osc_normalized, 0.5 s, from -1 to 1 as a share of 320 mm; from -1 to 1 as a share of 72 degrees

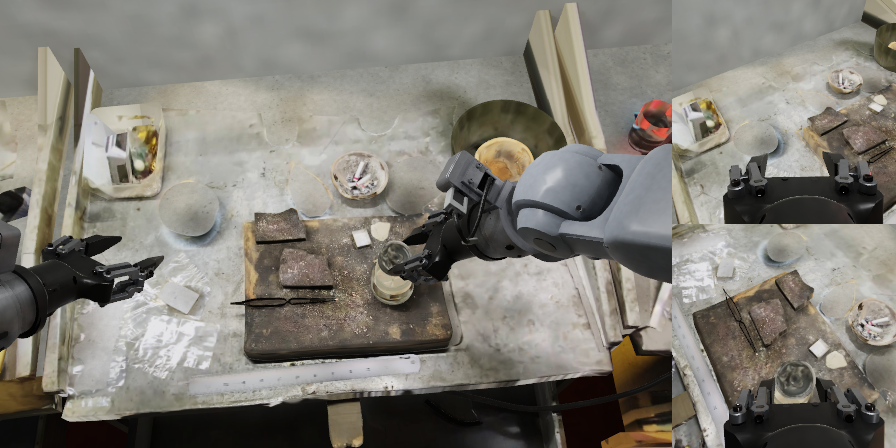R 504 -76 124, 25 46 -85, 89 -45 1, 46. L 487 252 202, 63 -33 -71, -45 -89 1, 64. Camera 147 -10 864, 48 2 -87, -2 -100 -4

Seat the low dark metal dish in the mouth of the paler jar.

[-0.005, -0.003, -0.055, -0.058, 0.031, -0.001, 1.00, 0.000, 0.000, 0.000, 0.000, 0.000, 0.000, -0.42]
